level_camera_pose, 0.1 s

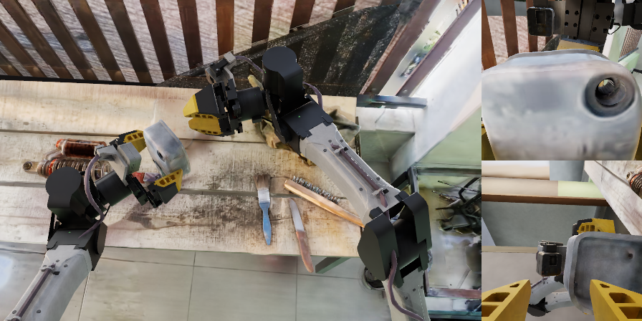R -101 605 339, -97 4 -22, 2 100 7, 47. L -166 670 289, 78 7 62, 62 -4 -78, 94. Camera 904, -2 92 38, 100 2 0
R475651335403504478502600507047 L458667322578507562562496422094

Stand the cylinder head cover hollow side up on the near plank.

R473653334403505477504600504046 L458665320579505561561499421053
